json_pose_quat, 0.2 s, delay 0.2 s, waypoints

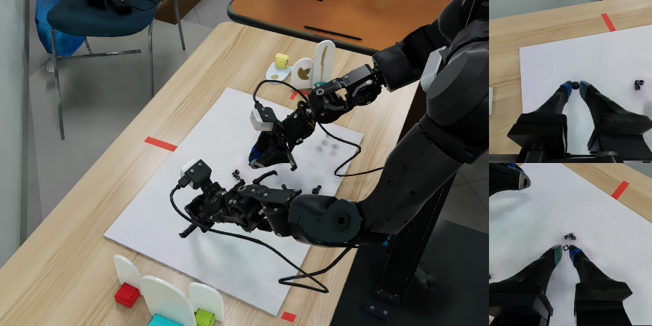R 355 -4 48, 59 46 -67, 62 -78 0, 11. L 417 155 48, 74 -23 -64, -28 -96 2, 13. Camera 58 711 870, 28 -63 -73, -91 -40 0
{"right": {"position": [0.355, -0.004, 0.048], "rotation": [0.132, -0.862, -0.301, -0.386], "gripper": 0.011}, "left": {"position": [0.417, 0.155, 0.048], "rotation": [0.069, 0.896, -0.126, 0.420], "gripper": 0.013}}

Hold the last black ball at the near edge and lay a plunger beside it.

{"right": {"position": [0.282, -0.069, 0.054], "rotation": [0.205, -0.791, -0.457, -0.351], "gripper": 0.000}, "left": {"position": [0.350, 0.091, 0.048], "rotation": [0.142, 0.857, -0.294, 0.400], "gripper": 0.000}}
